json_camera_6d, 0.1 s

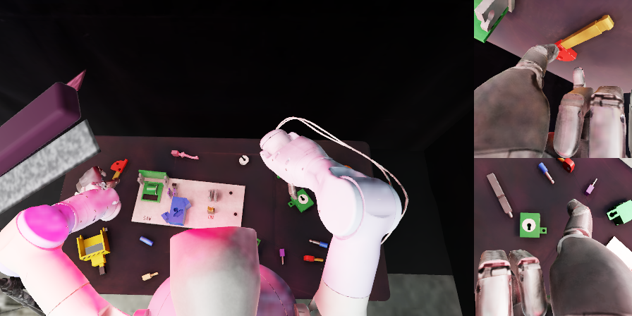R 204 85 1063, 54 75 38, -27 58 -77, 94, tips -65 -36 199, -66 -149 200, -28 -74 101, -8 -76 93, 11 -84 84. L -464 73 1217, 14 7 99, -92 -35 15, 33, tips -49 74 195, -48 118 195, -28 79 96, -7 80 91, 12 87 82. Camera 1201, 0 -41 -91
{"right": {"position": [0.204, 0.085, 1.063], "rotation": [0.800, -0.314, -0.511, -0.266, 0.578, -0.771], "gripper": 0.094, "thumb": [-0.065, -0.036, 0.199], "index": [-0.066, -0.149, 0.200], "middle": [-0.028, -0.074, 0.101], "ring": [-0.008, -0.076, 0.093], "little": [0.011, -0.084, 0.084]}, "left": {"position": [-0.464, 0.073, 1.217], "rotation": [-0.359, 0.933, -0.018, -0.923, -0.352, 0.154], "gripper": 0.033, "thumb": [-0.049, 0.074, 0.195], "index": [-0.048, 0.118, 0.195], "middle": [-0.028, 0.079, 0.096], "ring": [-0.007, 0.080, 0.091], "little": [0.012, 0.087, 0.082]}}

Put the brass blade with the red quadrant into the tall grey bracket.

{"right": {"position": [0.204, 0.085, 1.063], "rotation": [0.801, -0.314, -0.510, -0.265, 0.577, -0.772], "gripper": 0.094, "thumb": [-0.065, -0.036, 0.199], "index": [-0.066, -0.149, 0.200], "middle": [-0.028, -0.074, 0.101], "ring": [-0.008, -0.076, 0.093], "little": [0.011, -0.084, 0.084]}, "left": {"position": [-0.470, 0.074, 1.221], "rotation": [-0.341, 0.940, -0.017, -0.930, -0.335, 0.153], "gripper": 0.032, "thumb": [-0.049, 0.074, 0.196], "index": [-0.048, 0.119, 0.196], "middle": [-0.028, 0.079, 0.096], "ring": [-0.007, 0.080, 0.091], "little": [0.012, 0.087, 0.082]}}
